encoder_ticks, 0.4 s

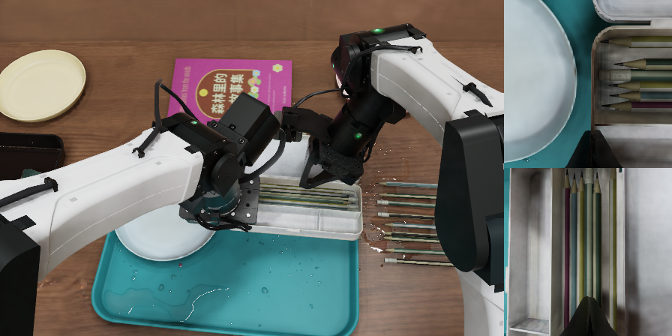R joints 15 128 103 -75 -31 -70, 358 -61 100, -27 47 -84, 94 -4 -33, 0. L joints -35 103 70 -47 -8 -31, 312 61 91, 23 1 -97, -6 -100 -2, 2. Camera 1 -14 729, 52 5 -85, 4 -100 -4
2220,3501,3224,1192,1690,1248,0,1647,3219,2847,1517,1955,1700,2

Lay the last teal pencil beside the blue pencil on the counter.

2219,3513,3220,1192,1692,1249,0,1647,3219,2847,1517,1955,1700,0
